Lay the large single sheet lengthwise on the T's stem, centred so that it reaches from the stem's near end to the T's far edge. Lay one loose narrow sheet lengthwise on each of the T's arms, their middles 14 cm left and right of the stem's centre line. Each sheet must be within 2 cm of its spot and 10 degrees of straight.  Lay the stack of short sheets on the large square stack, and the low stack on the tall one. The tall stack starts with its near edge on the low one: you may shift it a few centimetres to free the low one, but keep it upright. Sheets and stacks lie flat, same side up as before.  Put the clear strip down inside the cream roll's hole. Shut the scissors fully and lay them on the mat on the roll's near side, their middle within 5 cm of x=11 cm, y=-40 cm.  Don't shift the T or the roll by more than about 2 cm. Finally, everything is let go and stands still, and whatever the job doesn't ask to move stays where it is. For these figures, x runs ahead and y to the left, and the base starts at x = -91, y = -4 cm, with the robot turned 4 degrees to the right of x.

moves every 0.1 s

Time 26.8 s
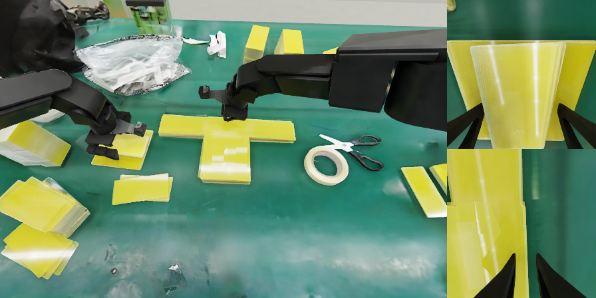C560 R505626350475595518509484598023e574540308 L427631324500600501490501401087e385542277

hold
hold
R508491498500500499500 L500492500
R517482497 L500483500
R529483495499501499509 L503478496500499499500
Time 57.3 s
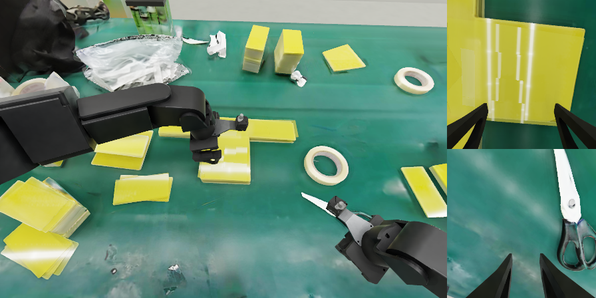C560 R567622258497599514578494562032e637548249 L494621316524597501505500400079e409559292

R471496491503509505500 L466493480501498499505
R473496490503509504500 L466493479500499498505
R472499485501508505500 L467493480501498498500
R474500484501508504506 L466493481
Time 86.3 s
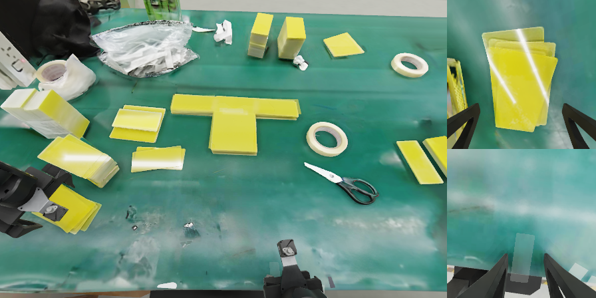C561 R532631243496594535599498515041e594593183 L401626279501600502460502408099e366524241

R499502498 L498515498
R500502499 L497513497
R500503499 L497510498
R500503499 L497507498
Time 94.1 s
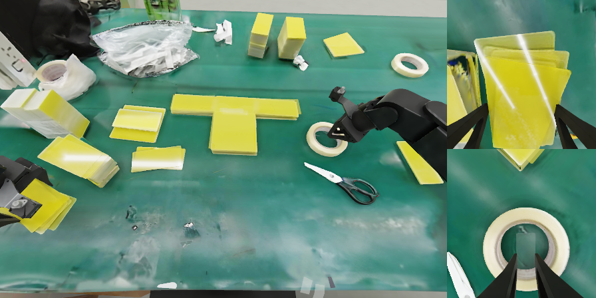C561 R582623334478594525575499566020e628567253 L402609277501600500460501408078e365515234

R499499507
R498499504
R497498503
R496498502
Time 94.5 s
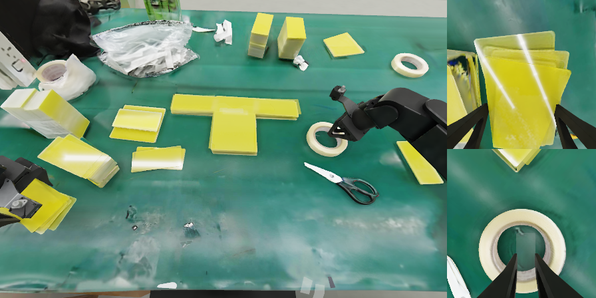C561 R583624335478594525575500566020e627567254 L402609277501600500460501408078e365515234

R496497502
R496497502
R496497502
R498498501
hold
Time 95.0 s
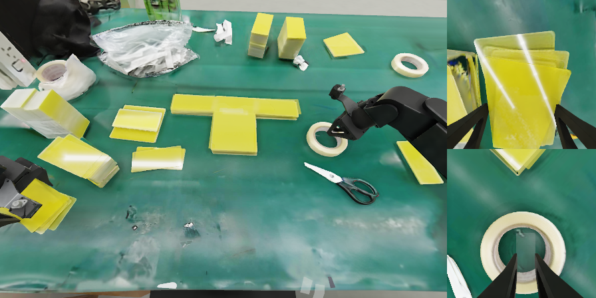C561 R582623336477594525574500567020e627566255 L402609277501600500460501408078e365515234

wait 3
R501504499 L503499515500502500490
R502510497 L506499529
R503513496 L510501545502503499490
R503514497 L509503545
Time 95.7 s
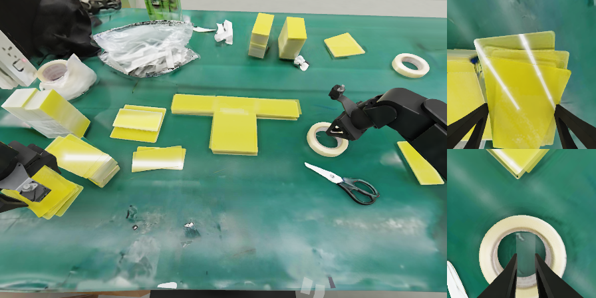C561 R582624337476593527574500567020e627567255 L404608286500600500455500411078e366520240

R502515496 L504502544501501500490
R502513495 L502502530
R503513494 L504503531500500499490
R503514495 L505503532498501499490
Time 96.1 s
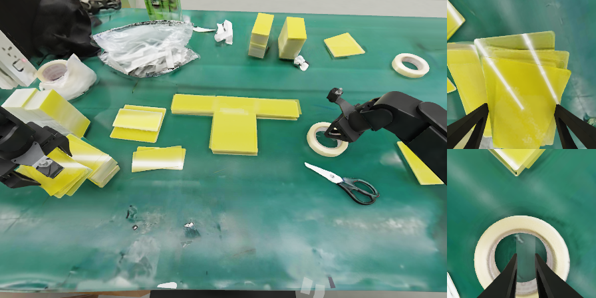C561 R582627337476593527574500567020e626567255 L405608298499600500452499412078e368527248

R502516495 L506503541500501499490
R501513495 L507512529
R501511494 L502521514e507502519
R502510493497500498490 L499518504e504498512
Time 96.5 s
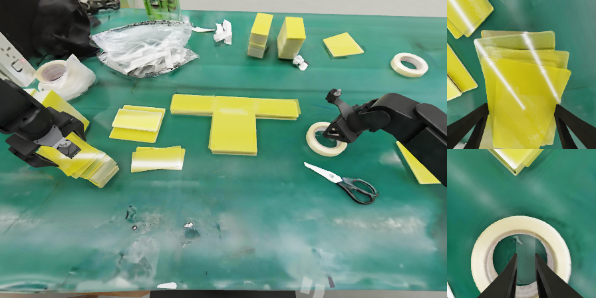C561 R582628337475593528574500567020e626568255 L408612308501600502451502413078e371530256

R503510493498500498490 L498510499497499501490
R503510494 L500504502
R503510493 L501503501
R503509493497500499514 L501503501499499500521
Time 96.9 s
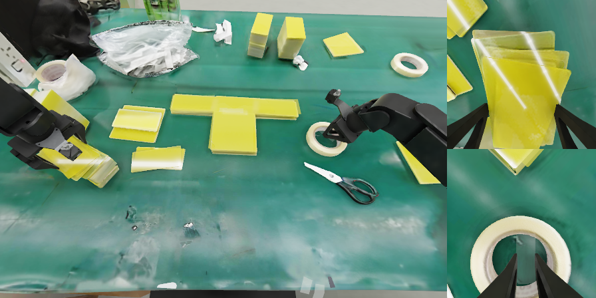C561 R582628337476593527574499567021e626568255 L407613307500600501451501413079e371530257

R503510493497500499511 L501503501499499500521
R502508495498500499508 L500503501499500500517
R499497502
R498494503
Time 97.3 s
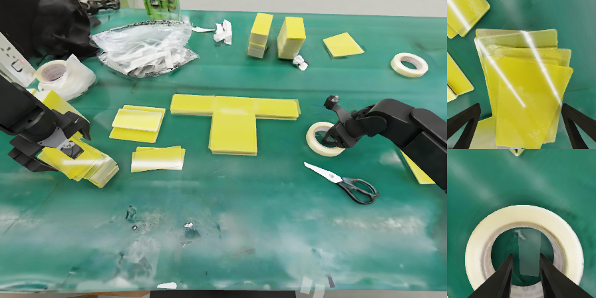C561 R583632335477594524574501567030e626569255 L408613308501600501451501413097e371530258

R498495503
R499495503
R500484503 L500493499
R500473502 L500485499
R499460501 L500472498
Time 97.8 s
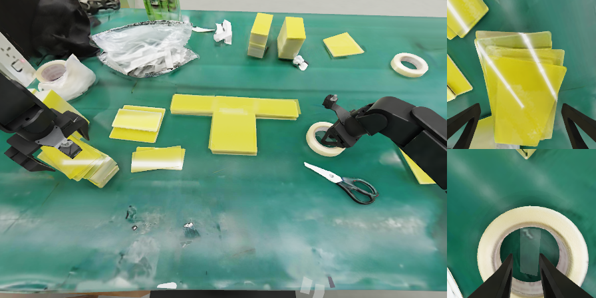C561 R580629333476595522573503568030e626568255 L408611307500600498451498413097e371528257

R503451502503501500500 L500465493
R509459498503501500514 L499467482503501500500e491474478
R507471496503500500514 L498477474e491474474
R506484495502500499509 L496488474
